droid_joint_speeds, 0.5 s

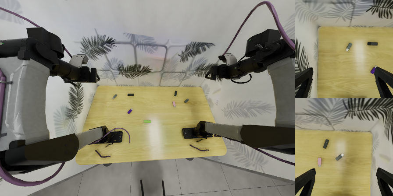R joints -14 74 90 -79 -7 -12, 272 -354 301, 47 2 -88, 1 -100 -1, 90. L joints 12 74 90 -79 7 11, 272 348 299, 47 -2 -88, -3 -100 1, 90. Camera -46 61 645, 48 -5 -88, -5 -100 3

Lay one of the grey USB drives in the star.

[0.12, -0.03, -0.51, 0.28, 0.09, 0.60, 0.20, 0.00, 0.00, 0.00, 0.00, 0.00, 0.00, 0.00]
